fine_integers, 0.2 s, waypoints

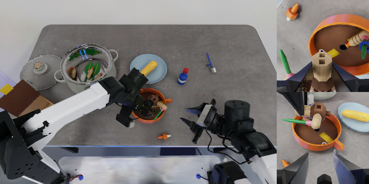R 211 -172 159, 51 64 -58, 82 -56 12, 35. L 254 -34 132, 11 -47 -88, 61 73 -31, 26. Camera -3 3 739, 47 0 -88, -2 -100 0
21076,-17197,15851,-21913,-12496,-12169,3544,25378,-3414,13220,8819,26767,-6172,2599

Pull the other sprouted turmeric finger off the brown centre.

21595,-17283,16389,-21800,-12754,-12658,3580,25382,-3395,13202,8806,26769,-6173,0
